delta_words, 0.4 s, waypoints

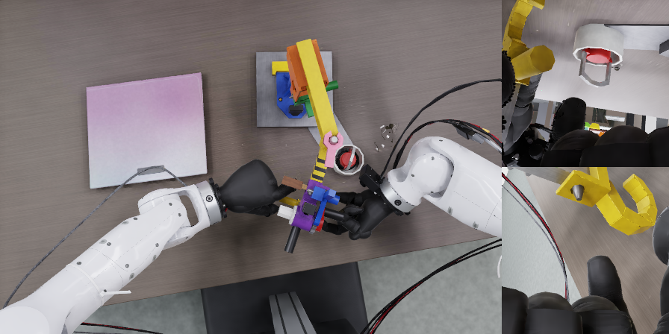R 143 1085 -5, -68 69 26, 31 -6 95, 35, tips 6 -118 198, 11 -168 193, -2 -123 118, 10 -123 107, 23 -120 99. L 56 1044 26, 63 72 -30, 56 -15 81, 37, tips -28 116 199, -24 163 197, -27 122 117, -12 121 111, 6 120 104. Camera 1167, 0 100 8, 100 0 0

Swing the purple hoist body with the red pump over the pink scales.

R right 42 up 14 near 6 tipnear 5 cw 8 tipleft 2 open 2t501499500i500501500l500500500 L left 48 up 27 away 8 tipaway 5 cw 5 tipleft 5 open 3t501500500i500499500m500500500
